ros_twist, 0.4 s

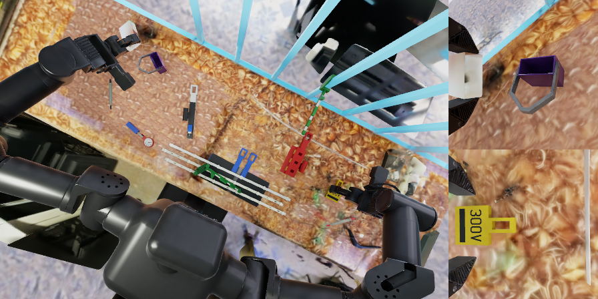R 376 -512 41, -11 -2 -99, 7 -100 1, 81. L 446 539 145, 53 15 -84, -75 54 -37, 60. Camera 295 32 996, -1 -1 -100, 52 -86 0

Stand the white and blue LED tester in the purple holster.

right_twist: {linear: {x: 0.000, y: 0.000, z: 0.000}, angular: {x: 0.00, y: 0.00, z: 0.00}}
right_gripper: {position: 0.080}
left_twist: {linear: {x: 0.002, y: -0.036, z: 0.016}, angular: {x: -0.54, y: -0.13, z: 0.39}}
left_gripper: {position: 0.019}
